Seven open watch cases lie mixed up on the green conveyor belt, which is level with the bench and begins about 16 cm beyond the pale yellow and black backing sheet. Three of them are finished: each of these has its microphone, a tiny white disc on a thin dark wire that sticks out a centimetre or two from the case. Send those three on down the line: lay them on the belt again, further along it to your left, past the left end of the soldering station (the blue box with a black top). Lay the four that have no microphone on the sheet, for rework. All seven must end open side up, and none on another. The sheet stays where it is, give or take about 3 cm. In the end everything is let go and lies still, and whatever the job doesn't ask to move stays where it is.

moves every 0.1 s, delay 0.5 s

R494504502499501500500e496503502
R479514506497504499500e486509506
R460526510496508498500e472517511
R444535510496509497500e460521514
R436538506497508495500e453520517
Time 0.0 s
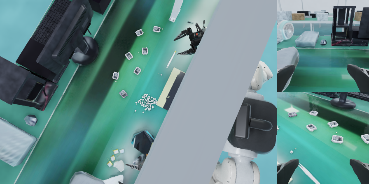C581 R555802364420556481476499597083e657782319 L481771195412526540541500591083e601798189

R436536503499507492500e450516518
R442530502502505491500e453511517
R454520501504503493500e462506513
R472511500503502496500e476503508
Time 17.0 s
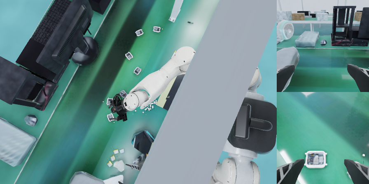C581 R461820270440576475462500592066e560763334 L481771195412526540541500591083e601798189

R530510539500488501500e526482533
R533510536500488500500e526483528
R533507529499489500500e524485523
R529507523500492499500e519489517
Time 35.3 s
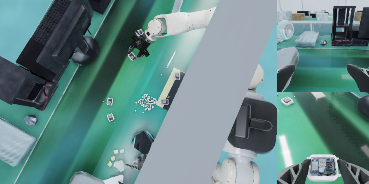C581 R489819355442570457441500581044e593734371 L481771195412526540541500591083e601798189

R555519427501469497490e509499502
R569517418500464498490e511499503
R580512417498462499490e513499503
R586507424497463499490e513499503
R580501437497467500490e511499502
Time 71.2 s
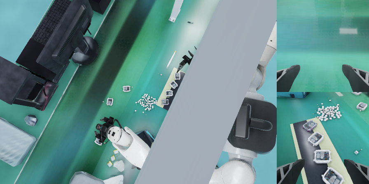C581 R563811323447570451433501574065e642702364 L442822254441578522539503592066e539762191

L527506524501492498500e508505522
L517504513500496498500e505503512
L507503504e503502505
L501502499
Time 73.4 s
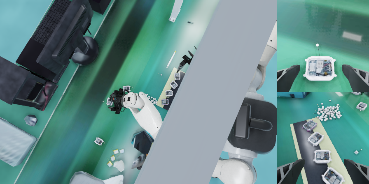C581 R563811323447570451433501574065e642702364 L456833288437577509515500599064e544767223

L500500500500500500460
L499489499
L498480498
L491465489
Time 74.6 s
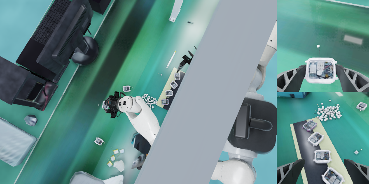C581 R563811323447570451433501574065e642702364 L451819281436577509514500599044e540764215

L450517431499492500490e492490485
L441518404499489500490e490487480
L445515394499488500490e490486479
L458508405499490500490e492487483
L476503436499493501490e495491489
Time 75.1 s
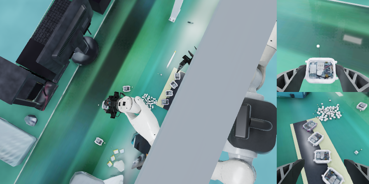C581 R563811323447570451433501574065e642702364 L449820279437577509514499599044e540763214

L491500474500497501490e498496495
L497498497
L498497501
L498498500
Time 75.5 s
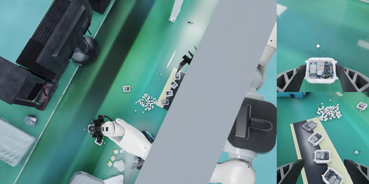C581 R563811323447570451433501574065e642702364 L428827242436577501500500600044e536759207

L499498500
L499498500
L499498500
hold
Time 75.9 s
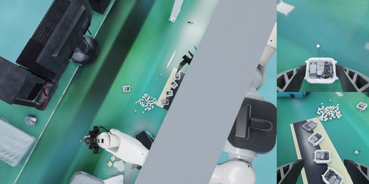C581 R563811323447570451433501574065e642702364 L425828231436577498496500600044e536757204

hold
hold
hold
hold
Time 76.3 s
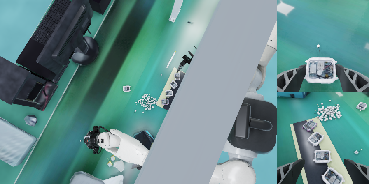C581 R563811323447570451433501574065e642702364 L424828231436577498496500600044e536757205

L499508500
L499516499
L500515498
L500509497
L500503499500499500514
L500500500500500500513
L499499500500500500510
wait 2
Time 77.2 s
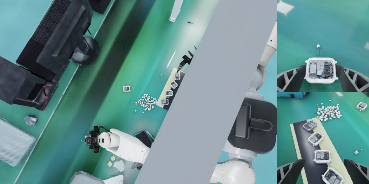C581 R563811323447570451433501574065e642702364 L424832231436577498496500600044e536757209

hold
L502491501
L504482501
L513472511
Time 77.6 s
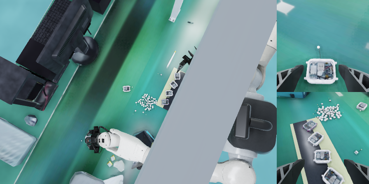C581 R563811323447570451433501574065e642702364 L424833231436576497496500600055e536757210

L520464522
L513476519
L504493510
L502504499
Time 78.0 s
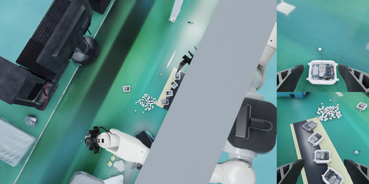C581 R563811323447570451433501574065e642702364 L424830230436576496495500600055e536758207

L502503498
L502502499
L501502499
L501502500
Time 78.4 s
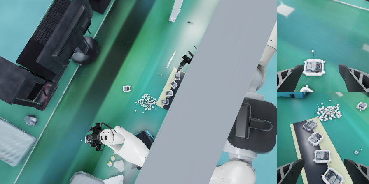C581 R563811323447570451433501574065e642702364 L429819235435576498496500600055e537759197

L501502500
L501502500
L501502500
hold
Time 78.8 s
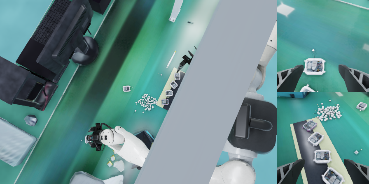C581 R563811323447570451433501574065e642702364 L429819235435576497496500600055e537759197

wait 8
L505502513e500500506
L517506546501501499500e500502522
L536510585502501498500e502503541
L558512610502501497500e506502555
L577509615501501496500e512500561
L590505606500500495500e517497561
L592502587498500495500e520495554
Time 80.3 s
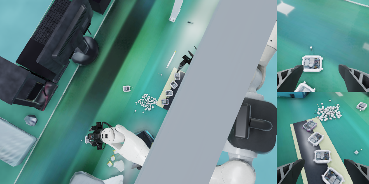C581 R563811323447570451433501574065e642702364 L431821240436577498496500600055e537760201

L578498561497500496500e519494542
L547497532498499497500e512496524
L516498510e504498509
hold
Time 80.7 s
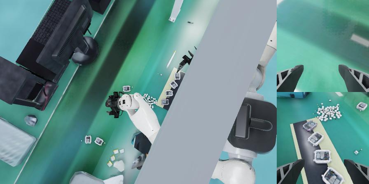C581 R563811323447570451433501574065e642702364 L458826285441581500496497600055e540760222

L498500497
L498499498
L499499498
hold
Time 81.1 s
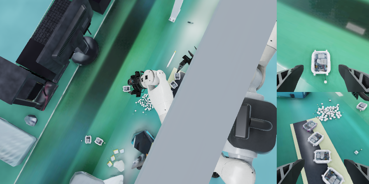C581 R563811323447570451433501574065e642702364 L485825309446584498496500600055e546759239

hold
hold
hold
hold
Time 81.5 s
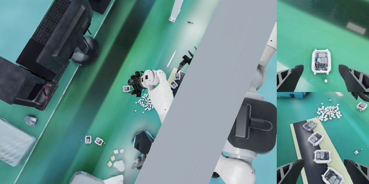C581 R563811323447570451433501574065e642702364 L486826308446584498495500600055e546758239

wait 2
L491512500
L482524501
L487520497
L494511495499499500491
L497506499500500500491
L500504500500501500460
L501503500499500500460
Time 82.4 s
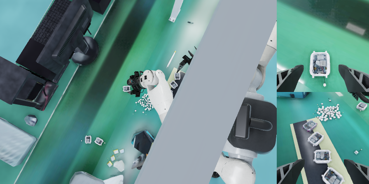C581 R563811323447570451433501574065e642702364 L483828309446584499496499600055e547758240

L501502501500500500467
L501502500500501499467
L502502500500501499467
L501493498
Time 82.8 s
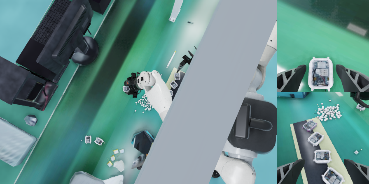C581 R563811323447570451433501574065e642702364 L480832308445584498495499600041e550758244

L500483497
L493466490
L489456482
L491471489
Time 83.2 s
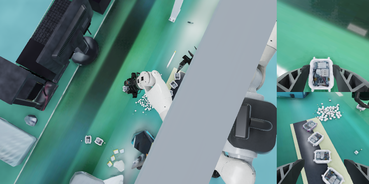C581 R563811323447570451433501574065e642702364 L480832308445584497495500600034e549758243

L500490502
L502500503
hold
hold
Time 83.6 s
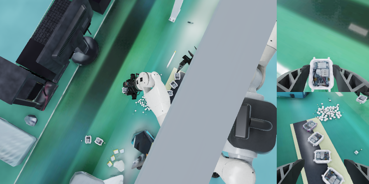C581 R563811323447570451433501574065e642702364 L478823303446584496494501600034e545757238

hold
L485505485500498500490e497501493
L446514441499493500490e488500474
L406522381498486501490e481498452
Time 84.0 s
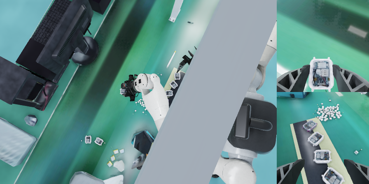C581 R563811323447570451433501574065e642702364 L477818302446584497495500600034e542755233

L435513412498489501490e487498467
L441510393499487500490e489496463
L433509355502486500490e489493447
L451505375498485500490e492495459
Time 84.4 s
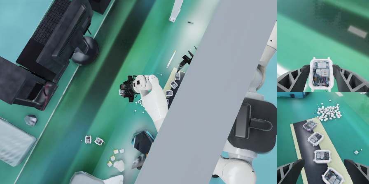C581 R563811323447570451433501574065e642702364 L471820297446584497494500600034e541755231

L477501415500490500490e497495474
L482499434503494500490e498495476
L489498440499492500490e499497482
L499499496
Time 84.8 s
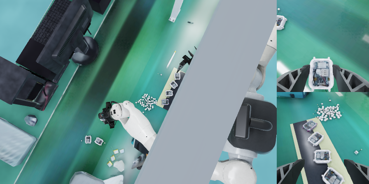C581 R563811323447570451433501574065e642702364 L442827250447584488477500597034e535755215

L500500505
hold
hold
hold
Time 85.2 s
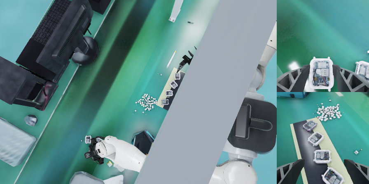C581 R563811323447570451433501574065e642702364 L431827210450584479462500592034e534752200

L499508500
L499517500
L501516497
L502510495
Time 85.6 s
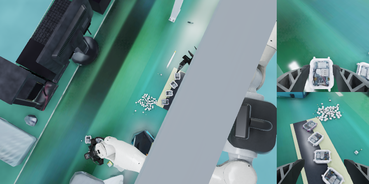C581 R563811323447570451433501574065e642702364 L431827211450584479462500592034e534752200

L501504497499500500514
L501502500500500500513
L500501500500500500510
hold
hold
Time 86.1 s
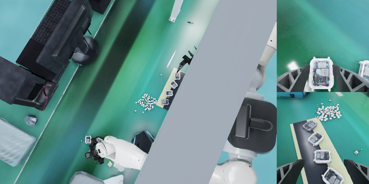C581 R563811323447570451433501574065e642702364 L431832211450584480462500592034e534753204

hold
L502491500
L504482501
L510471507501501500511
